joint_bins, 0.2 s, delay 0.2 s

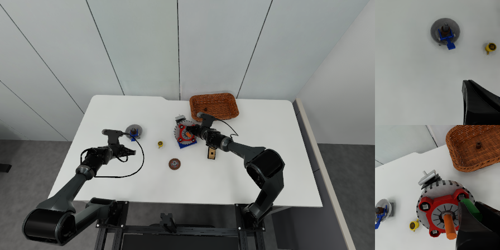R joints 37 103 -59 -59 16 99, 393 -68 154, 65 27 -71, -4 -92 -38, 18. L joints -5 64 -30 0 27 -2, 260 287 173, 50 -4 -86, -8 -100 -1, 0. Camera -117 -13 1014, 52 -1 -85, 2 -100 2

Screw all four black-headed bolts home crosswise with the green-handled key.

131 116 134 141 134 104 0 128 128 128 128 128 128 0
